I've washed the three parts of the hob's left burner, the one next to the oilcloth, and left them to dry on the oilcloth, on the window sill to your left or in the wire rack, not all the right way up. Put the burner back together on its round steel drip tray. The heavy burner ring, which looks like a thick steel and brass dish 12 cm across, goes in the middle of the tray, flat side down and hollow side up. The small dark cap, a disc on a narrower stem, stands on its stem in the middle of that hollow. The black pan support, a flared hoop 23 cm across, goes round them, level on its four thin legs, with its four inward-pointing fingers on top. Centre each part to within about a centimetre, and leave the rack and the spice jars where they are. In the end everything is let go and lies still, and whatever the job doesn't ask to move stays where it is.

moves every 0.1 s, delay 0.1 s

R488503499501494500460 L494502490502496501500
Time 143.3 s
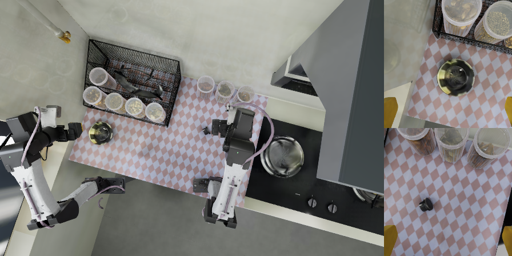C583 R533710284501589546600499499094 L369710282501589546600499500094

R475506498503488500460 L488504481503493502500
R464507498505483500478 L482504472505489504500
R459503496507480500500 L478501468507487505500
R456504496506479500500 L477504466507485505500
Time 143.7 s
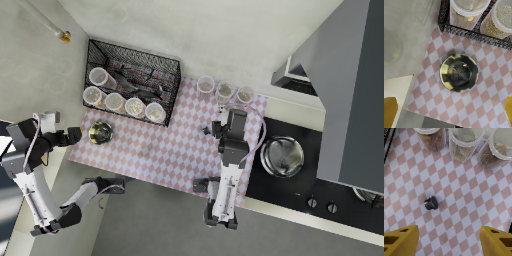C583 R526714283497588547600499509053 L366713276497588547600500506094

R455505496505478500500 L477507466507484505500
R455507497504477500500 L478510468507483505500
R456507496504478501500 L478511469507482506500
R455507496504478501500 L477514473507482506500
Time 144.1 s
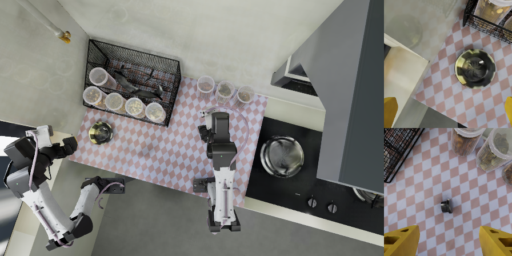C583 R510718283485587547594497534053 L358717263483583552596504526094

R455507495503478501500 L475515475507481505500
R456510497501479500500 L475516480506481505500
R458513498499480500500 L475516484505482504500
R458515499498481500500 L476514488505484504500
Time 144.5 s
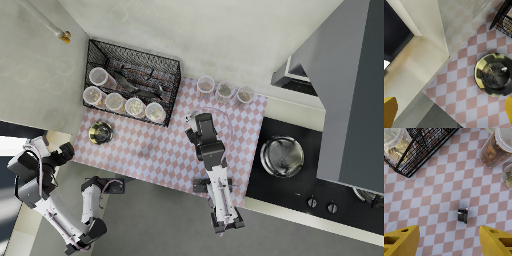C583 R497721282476586544584496553053 L350723256467578554589506545094

R458517498497481500500 L476513489505485504500
R457515495497481501500 L478512491504487503500
R456513494498480502500 L479511492504488503500
R454510493498480502500 L482508494503490503500
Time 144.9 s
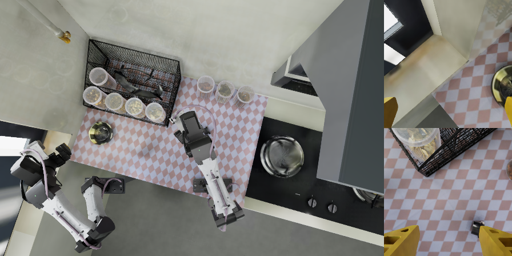C583 R484727281469588536573498568053 L343728254457574552581507558094

R454509492498481503500 L485507494503491503500
R453506492499481504500 L489503495502493502500
R453501493501482505500 L492501495502495502500
R451498494501482505500 L494498497502496502500
